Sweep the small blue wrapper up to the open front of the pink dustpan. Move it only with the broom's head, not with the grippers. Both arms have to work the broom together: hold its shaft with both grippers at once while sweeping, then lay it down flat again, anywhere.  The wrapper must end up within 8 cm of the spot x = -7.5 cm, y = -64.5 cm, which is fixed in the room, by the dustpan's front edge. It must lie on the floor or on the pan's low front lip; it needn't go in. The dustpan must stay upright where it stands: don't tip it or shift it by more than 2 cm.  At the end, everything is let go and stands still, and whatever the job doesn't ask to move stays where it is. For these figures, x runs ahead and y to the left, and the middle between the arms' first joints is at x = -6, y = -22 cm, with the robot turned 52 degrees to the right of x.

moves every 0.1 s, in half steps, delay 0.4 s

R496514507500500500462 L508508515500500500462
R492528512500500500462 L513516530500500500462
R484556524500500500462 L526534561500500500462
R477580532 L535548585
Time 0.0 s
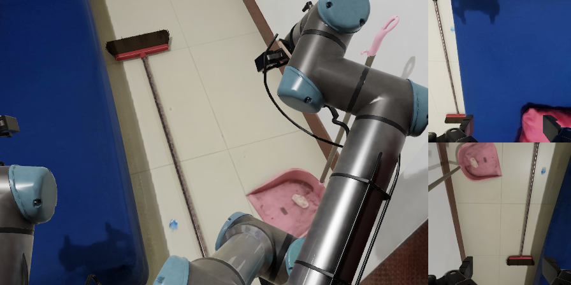C557 R539674417484587546405500468087 L390673367483587547406499467088

R469610544497500501473 L550566617498500499477
R462632551497500501487 L561580642498500499491
R457650555 L568592657
R454660557496500501500 L574600667
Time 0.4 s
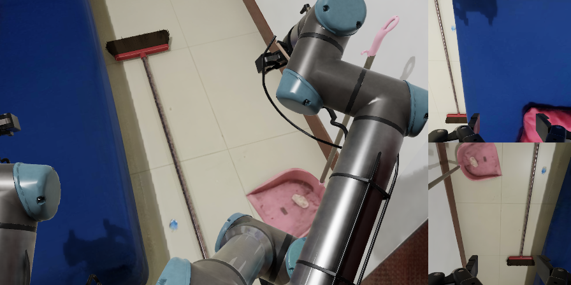C557 R539677418484587546405500468070 L392674370483587547406499467066

R452664556 L576606672
R450666555 L578610673
R450666551 L578614673499500497500
R448664548496500501500 L576616672
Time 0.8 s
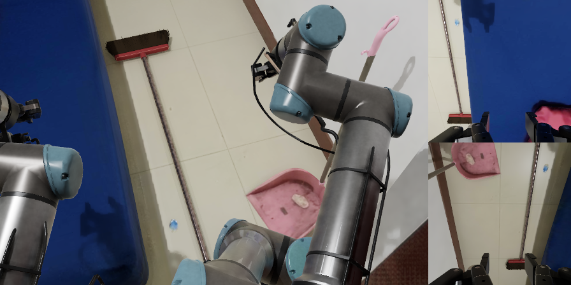C557 R535692424484588546405499468049 L398683386483587547406499467050

R450664545 L575618670
R448664542 L575620670
R450662538496500501500 L574622667498500499500
R449662534 L574626667
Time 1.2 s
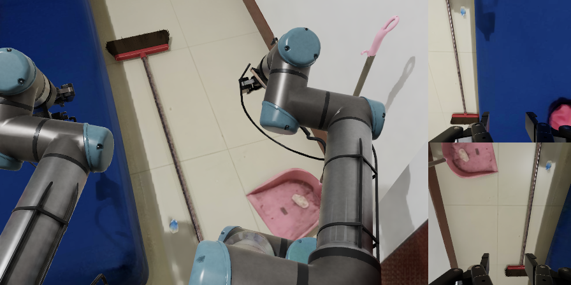C557 R529711431484588544405499468049 L407696407483587546406499467050

R448662529496500501500 L572628665
R450662526 L573632663498502499500
R449660521496500501500 L572636660
R448660517 L570640658499502497500
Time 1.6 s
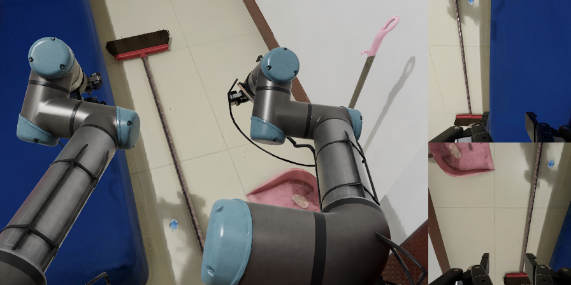C557 R523731437484589543405498469049 L416710427484588546406500467050

R448658510494500500500 L569644655
R448658506494500500500 L568648653
R448656500494500500500 L565652648497500497500
R447656495493500502500 L565656643
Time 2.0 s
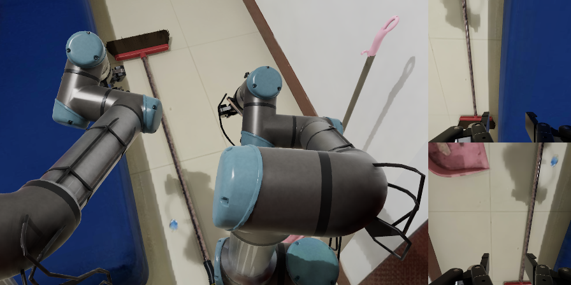C557 R517750441483589542405497469049 L425726447484588545405500468050

R447654487 L562662638
R447654483493500502500 L561666634
R447652474494500500500 L559672629497500497500
R448650466494500500500 L556676624
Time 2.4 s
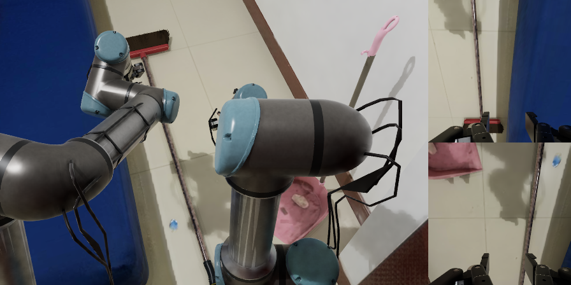C557 R511769442483590539405496469049 L433743465485588544405500468050

R447646457494500500500 L552682616
R447644451493500502500 L549688609497502497500
R448640441493500502500 L543694598
R448638433493500502500 L540698589497502497500
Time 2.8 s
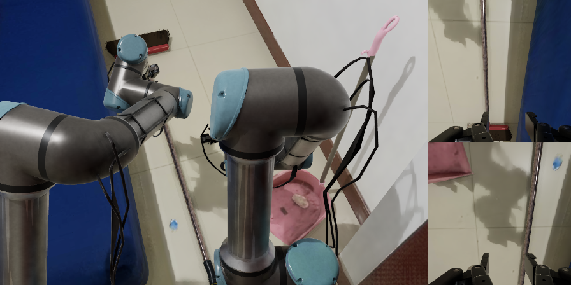C557 R505788440483591537405495469049 L440763482486589543405501468050

R448634422491500501500 L536704577495502496500
R448630414491500501500 L531708567495502496500
R449628405489500501500 L522714554495502496500
R450626397489500503500 L515718543496502494500
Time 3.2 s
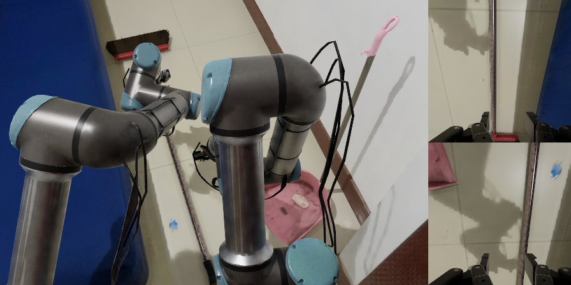C557 R498805434482592534405493469049 L446785495487590542405501468050

R453618400489500503500 L507704530496502494500
R457612408491500503500 L502690520495502496500
R463600427493500502500 L498658512
R469592446 L496632507
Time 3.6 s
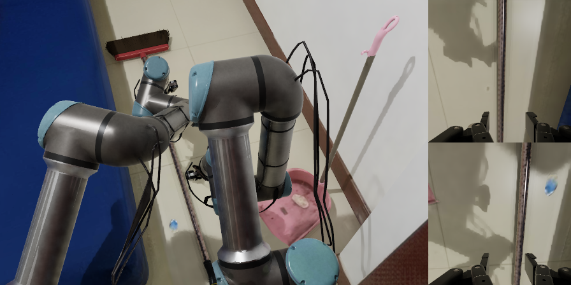C557 R492821424482593531405492469049 L450810504489591541405502469050

R477574467 L494596506
R483560482 L494568504
R490540491 L496542505
R493526496 L497524503
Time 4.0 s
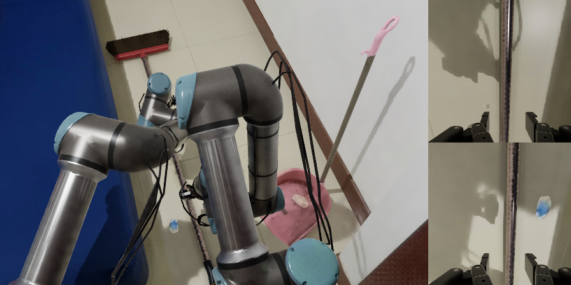C557 R487834414481594527405489470049 L451832507491592539405503470050

R496514499 L497512501
R498508499 L498506499
R498504499 L498504499
hold
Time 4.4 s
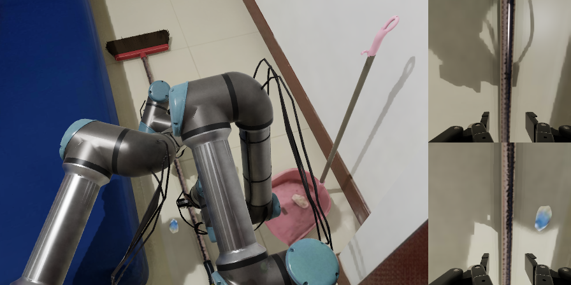C557 R484842410481595526405489470049 L450842508491592539405503470050

hold
hold
hold
hold
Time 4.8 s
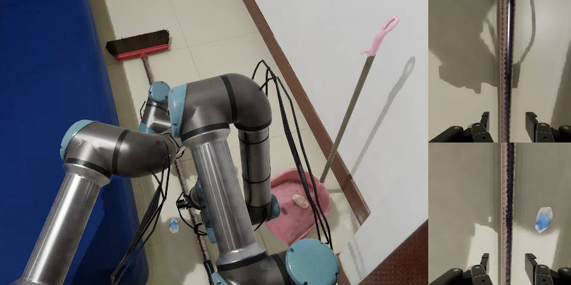C557 R484843410481595526405489470049 L450843508491592539405503470050

hold
R496514501 L499516504
R491528501 L496530507
R485552506 L494554517
R481572513 L491574527
R480578515 L491578529
R482576517 L493578529
R487564515 L494564525
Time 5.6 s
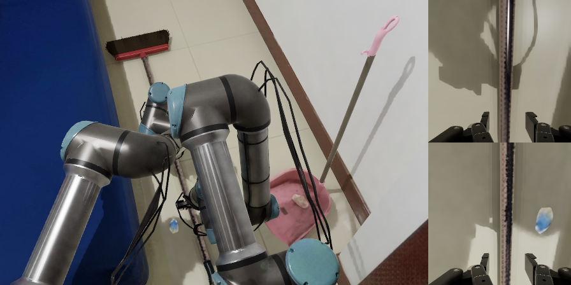C557 R484845410481595526405489470049 L450844508491592539405503470050

R489552513 L496554520
R492538510 L496538513
R496528507 L497528510
R497518503 L498516506
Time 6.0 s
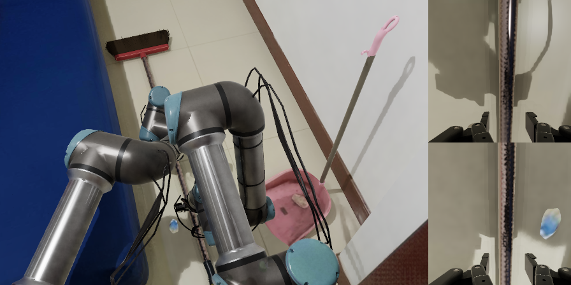C557 R481853412481595526405489470049 L449853511491592539405503470050

R497510501 L499510504
R500506500500500500460 L499506502500500500460
R500504500500500500460 L500502500500500500460
R500502500500500500460 L500502500500500500460
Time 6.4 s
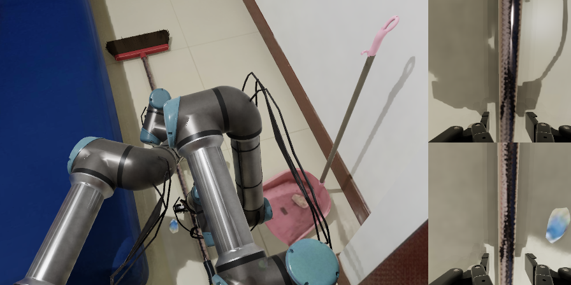C557 R480858413481594526405489470049 L448858513491592539405503470050

hold
R500500500500500500461 L500500500500500500465
R500500500500500500475 L500500500500500500479
R500500500500500500479 L500500500500500500479
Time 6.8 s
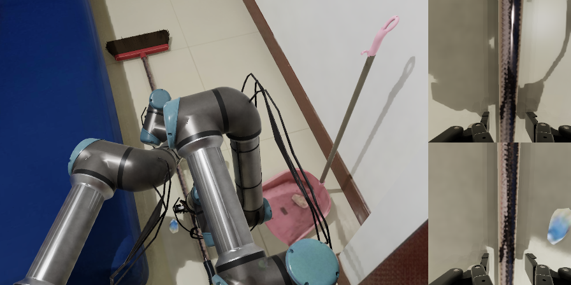C557 R480859414481594526405489470044 L448859514491592539405503470043

R500500500500500500478 L500500500500500500479
R500500500500500500478
hold
hold
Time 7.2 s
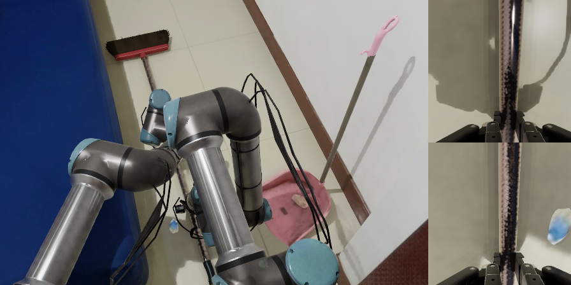C557 R480860414481594526405489470021 L448859514491592539405503470022

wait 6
R500480500498500499490 L501486498
R502462501 L501474498496500499490
R507424498492498498490 L505450497494498498490
R513392498490498497490 L508428496490498497490
R526354498487498496490 L517402493487496496490
R539326498485496495490 L527384490484496492490
R552306496481496494490 L539374485482494492490
R564296496481494494490 L546370481480494491490
R575292495479492493490 L554372478480492491490
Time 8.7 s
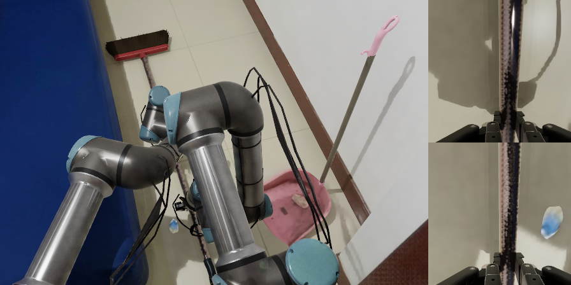C557 R481852413481595524405489470021 L448855513491593536405503470022

R583292496479490493490 L559374473478490491490
R591294498479490493490 L564378471478490491490
R597296500480488491490 L569380470478488491490
R602298502480488491490 L572382467478488491490
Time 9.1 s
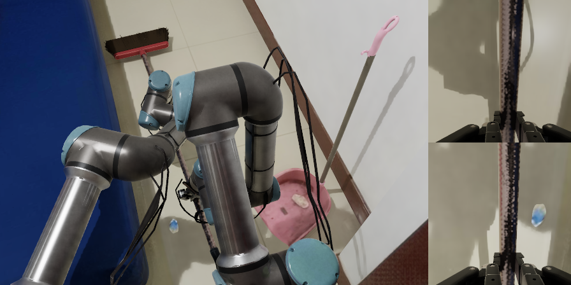C557 R486831413484597516406489469021 L452842512493595529406503467022

R606300505478486491490 L576384466476486490490
R611302509478486491490 L578384467478486491490
R614302512478484491490 L581384465478484489490
R618304518478482491490 L583386464478482489490
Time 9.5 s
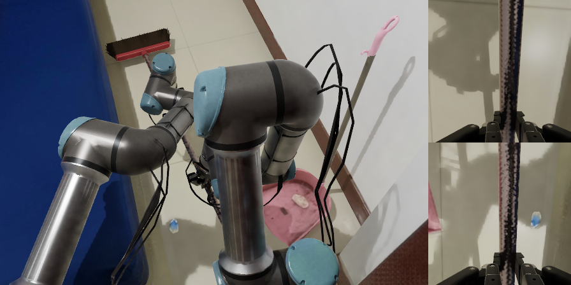C557 R497806413487599506407489465021 L458828508496598520407503463022

R620304520480482489490 L585386465479482487490
R621306523480480489490 L586388463477480486490
R622306525480480489490 L588388462477480486490
R623308530479478487490 L589388460477478486490
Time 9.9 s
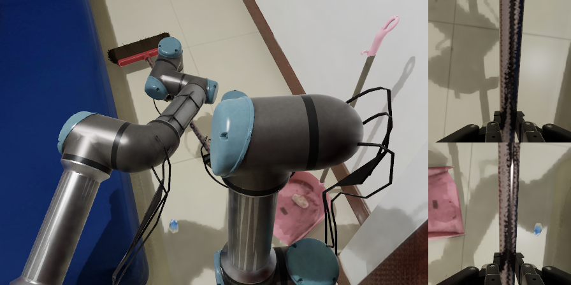C557 R510783413491599495409490461021 L467815504498599510410503457022

R624308532479478487490 L589388460478478484490
R623310536479476487490 L590388458480476485490
R624310541479474487490 L588388455480474483490
R620310546480472485490 L587388453478472482490
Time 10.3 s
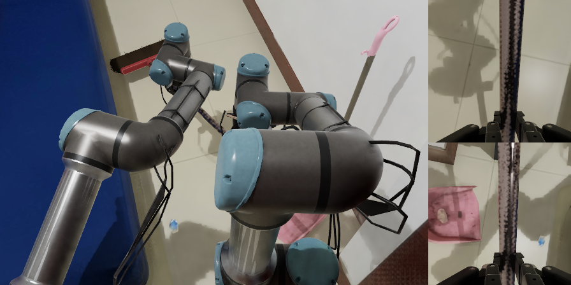C557 R524760416496599486412490454021 L476803500503600501414503449022

R619312549478470484490 L586388450478470482490
R613312552478468482490 L583388447479468480490
R610312555477464480490 L582388443479464480490
R603308559478462478490 L578386435480460477490
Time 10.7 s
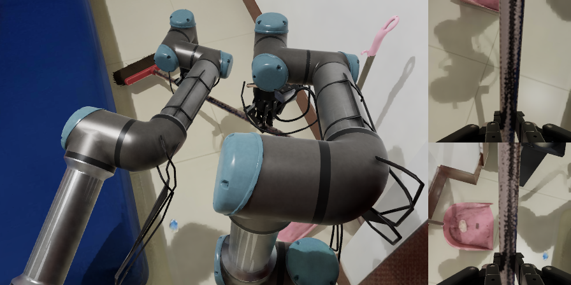C557 R539738421504597477416491447021 L486792495509599492420503440022

R598306562476458475490 L574386428478458476490
R583306561477454474490 L568386415480454472490
R570304561478450472490 L562386407480450472490
R545312555480446472490 L548390394480446470490
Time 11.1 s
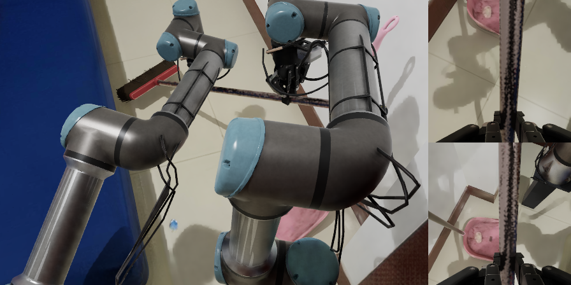C557 R553715427515594470423492436021 L495780488518597485429502430022

R527318547480444470490 L538394384483444469490
R500332532484442472490 L522402370485442470490
R479344518487440470490 L510410360487440468490
R454360500488440471490 L496418345489440469490
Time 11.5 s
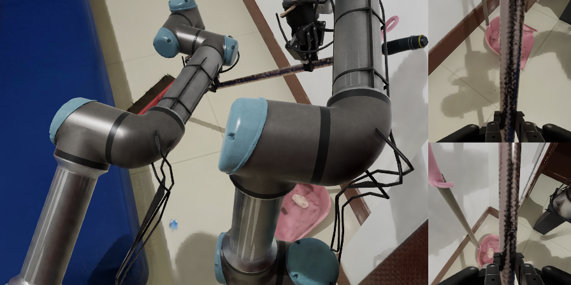C557 R564692435531589465435493424021 L504767479532593481444502418022

R436372483490440472490 L485426333491440470490
R416388460492438472490 L473438319495440471490
R400400438494438473490 L466446308497438472490
R398424425497442476490 L462460313498444474490
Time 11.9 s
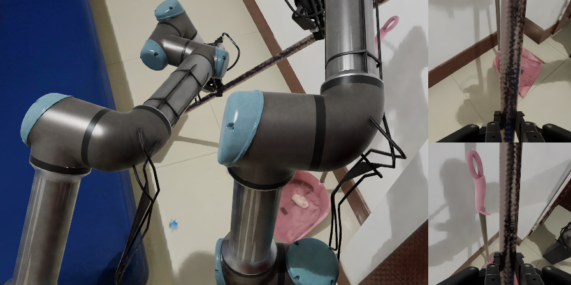C557 R565671440549581469455494411021 L507756464547587484465502406022

R401444417499448479490 L462472321499448477490
R416468422499458483490 L466488348500458481490
R430484431500466487490 L471498370501466485490
R449500445501474492490 L477508402501474490490
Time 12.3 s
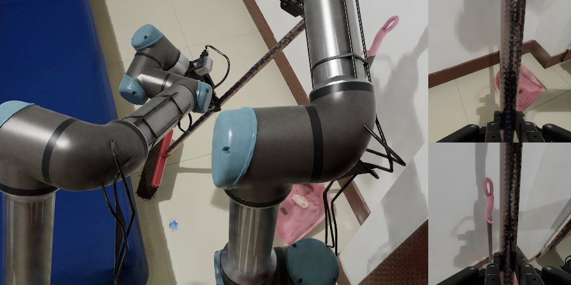C557 R556657436565574481478495403021 L504749444560580496491502400022

R463512458500482494490 L484514427502482492490
R478516472501488496490 L490516455501488496490
R487518481501492498490 L495516471501492496490
R493514489 L497510484
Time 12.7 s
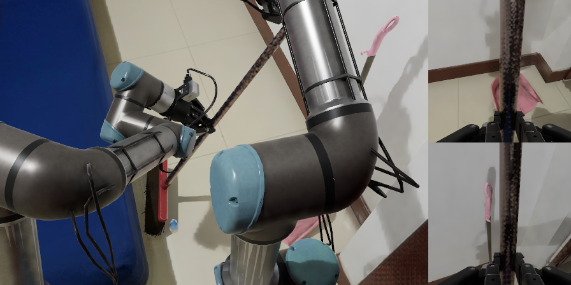C557 R545652427573568494497495400021 L500748425565575507510501400022

R496508492 L499504491
R499504496
R499502497
hold
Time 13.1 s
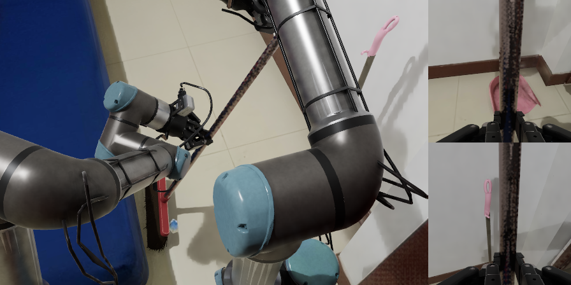C557 R542654423574567499503495400021 L498750418566574512516501401022

hold
hold
hold
R501504498 L502500501
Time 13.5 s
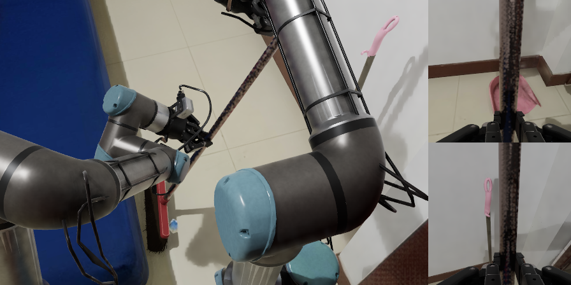C557 R541654423574567499504495400021 L498750417567573512517501401022

R501508498 L502504501
R501510498 L502508501
R499514497 L501510503
R499516497 L501512503
R499516497 L499512502
R499516497 L500512500
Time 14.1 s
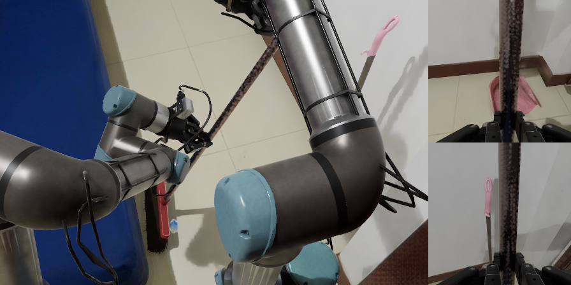C557 R541654423575567500504495400021 L498751417567573512517501401022

R499516497 L500512500
R498516499 L500512500
R500500500 L500500500
R500500500500500500490
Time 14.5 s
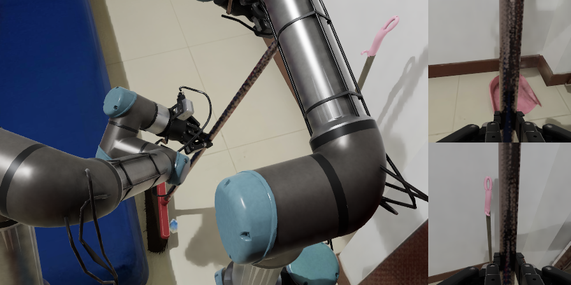C557 R541656423575567500504496400021 L498752417567573512517501401022

R500498500
R502496501
hold
hold
